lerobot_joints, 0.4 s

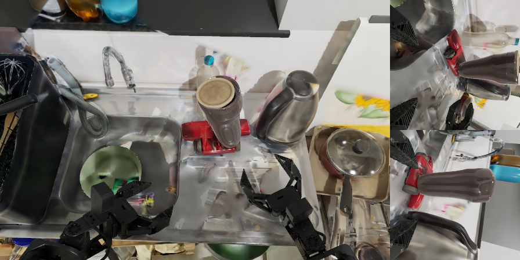R joints 30 -8 2 -106 4 -16 2, 422 -210 112, 99 16 -7, 17 -97 17, 95. L joints 9 33 -12 -118 23 32 -38, 388 54 90, 40 -82 -42, -82 -52 24, 95. Camera 160 30 820, 48 -11 -87, -23 -97 0
{"right_j1.pos": 30.2, "right_j2.pos": -8.1, "right_j3.pos": 1.8, "right_j4.pos": -106.0, "right_j5.pos": 3.6, "right_j6.pos": -16.2, "right_j7.pos": 2.3, "right_grip.pos": 100, "left_j1.pos": 9.4, "left_j2.pos": 32.8, "left_j3.pos": -12.5, "left_j4.pos": -117.6, "left_j5.pos": 22.8, "left_j6.pos": 32.4, "left_j7.pos": -37.6, "left_grip.pos": 100}

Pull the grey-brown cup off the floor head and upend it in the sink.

{"right_j1.pos": 25.0, "right_j2.pos": -10.3, "right_j3.pos": 8.2, "right_j4.pos": -95.7, "right_j5.pos": 4.9, "right_j6.pos": -25.4, "right_j7.pos": -6.6, "right_grip.pos": 100, "left_j1.pos": 6.4, "left_j2.pos": 30.3, "left_j3.pos": -15.9, "left_j4.pos": -112.6, "left_j5.pos": 20.8, "left_j6.pos": 29.8, "left_j7.pos": -38.0, "left_grip.pos": 100}
